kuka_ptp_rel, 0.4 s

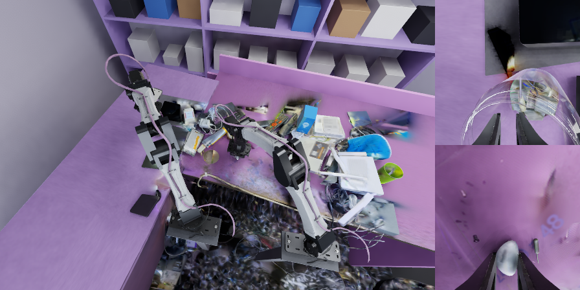R joints 44 142 118 -67 0 47, 344 98 -13, -1 -1 -100, -7 -100 1, 16. L joints 36 124 116 -58 -1 40, 419 535 140, 33 25 -91, -2 -96 -27, 12. Camera -121 114 831, 52 10 -85, 18 -98 0

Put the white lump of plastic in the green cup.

R: PTP_REL {A1 -0.03, A2 -0.73, A3 6.41, A4 -6.98, A5 0.00, A6 -0.03}
R: GRIP(0.0)
L: PTP_REL {A1 -0.08, A2 -0.23, A3 3.73, A4 -4.20, A5 0.04, A6 -0.54}
L: GRIP(10.0)
